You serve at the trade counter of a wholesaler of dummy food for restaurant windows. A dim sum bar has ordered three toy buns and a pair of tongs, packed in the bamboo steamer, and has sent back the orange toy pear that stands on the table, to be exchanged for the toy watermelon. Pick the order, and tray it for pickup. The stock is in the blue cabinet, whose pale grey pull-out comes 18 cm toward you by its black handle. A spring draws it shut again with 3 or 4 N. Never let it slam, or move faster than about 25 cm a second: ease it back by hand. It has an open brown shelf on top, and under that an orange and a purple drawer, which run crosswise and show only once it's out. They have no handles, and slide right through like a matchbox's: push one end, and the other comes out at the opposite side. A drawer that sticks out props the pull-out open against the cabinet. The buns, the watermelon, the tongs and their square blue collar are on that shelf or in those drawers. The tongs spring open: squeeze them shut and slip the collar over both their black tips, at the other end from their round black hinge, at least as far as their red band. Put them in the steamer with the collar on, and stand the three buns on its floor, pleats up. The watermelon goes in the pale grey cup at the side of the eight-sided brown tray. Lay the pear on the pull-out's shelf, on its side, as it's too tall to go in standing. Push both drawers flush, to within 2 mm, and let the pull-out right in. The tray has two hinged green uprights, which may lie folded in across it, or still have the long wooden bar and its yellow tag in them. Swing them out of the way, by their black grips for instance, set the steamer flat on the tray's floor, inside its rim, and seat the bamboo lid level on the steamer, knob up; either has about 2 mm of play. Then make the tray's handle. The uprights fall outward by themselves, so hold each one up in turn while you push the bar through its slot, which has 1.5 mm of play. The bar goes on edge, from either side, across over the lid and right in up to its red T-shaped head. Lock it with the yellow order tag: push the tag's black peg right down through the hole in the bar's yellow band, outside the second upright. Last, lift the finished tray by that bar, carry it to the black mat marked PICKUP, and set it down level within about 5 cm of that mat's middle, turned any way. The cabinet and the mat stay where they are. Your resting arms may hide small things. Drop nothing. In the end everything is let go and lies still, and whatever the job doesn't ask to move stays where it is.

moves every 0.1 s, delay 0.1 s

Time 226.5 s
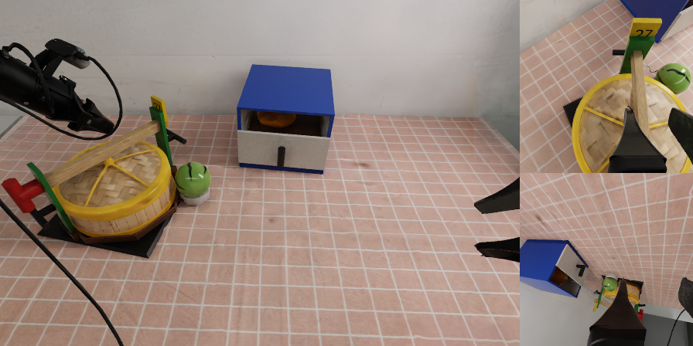C542 R572577313449576540464523410055 L432578374539579547577500436039

L501493499
L501493499
L501492499
L500493500
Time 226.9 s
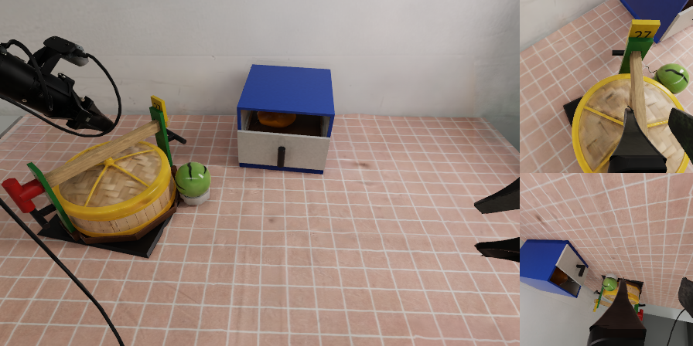C542 R572577313449576540464523410055 L431578374539579547577500436039

L501494500
L500496500
hold
hold
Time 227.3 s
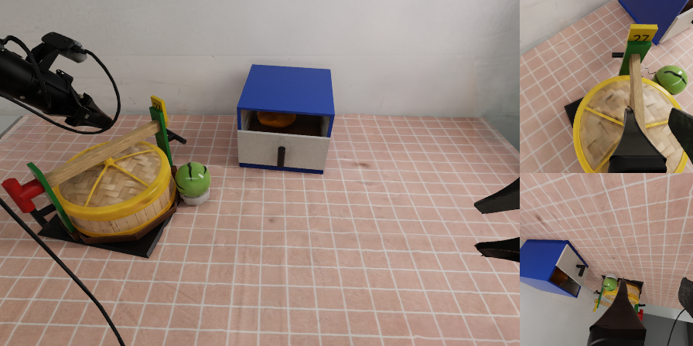C542 R572577313449576540464523410055 L432576374539579548577501436039

hold
hold
hold
hold
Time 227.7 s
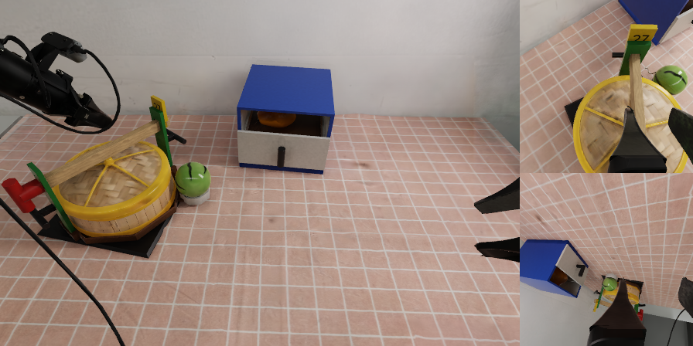C542 R572577313449576540464523410055 L431576374539579548577501436039

hold
hold
hold
hold
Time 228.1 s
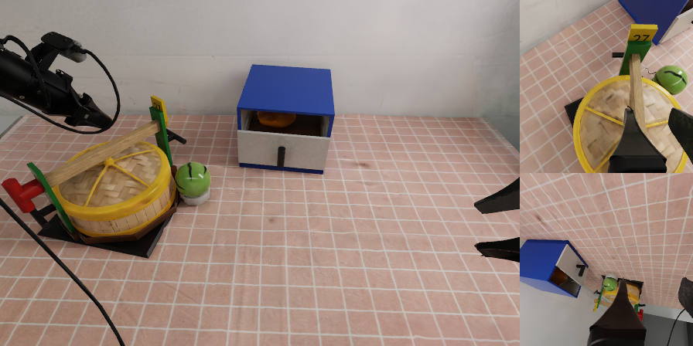C542 R572577313449576540464523410055 L431576374539579548577501436039

hold
hold
hold
hold
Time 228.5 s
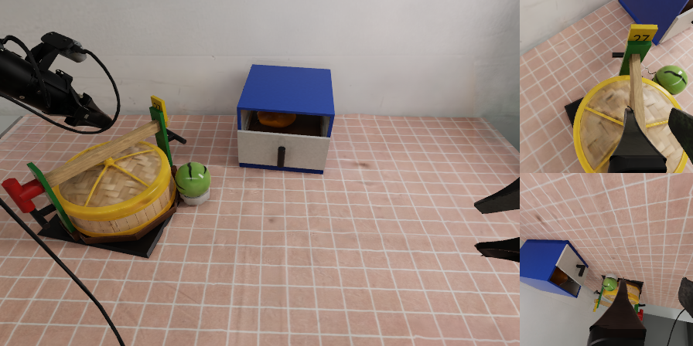C542 R572577313449576540464523410055 L431576374539579548577501436039

done
